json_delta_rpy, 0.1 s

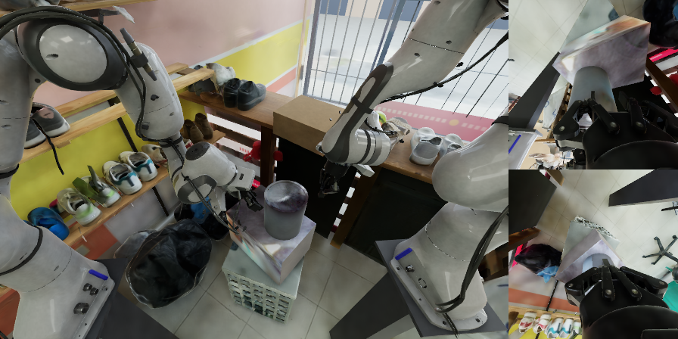R 291 -277 -24, -10 22 -97, -100 -1 10, 0. L 280 -24 -31, 15 -47 -87, 95 31 -1, 61. Camera -235 0 624, 73 -3 -69, -6 -100 -2

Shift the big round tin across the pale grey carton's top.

{"right": {"position": {"x": -0.6, "y": 1.6, "z": -2.0}, "rotation": {"roll": 0.3, "pitch": 0.0, "yaw": -0.2}}, "left": {"position": {"x": -0.9, "y": -0.6, "z": -1.8}, "rotation": {"roll": 0.2, "pitch": 0.1, "yaw": 0.0}, "grip": 0.69}}
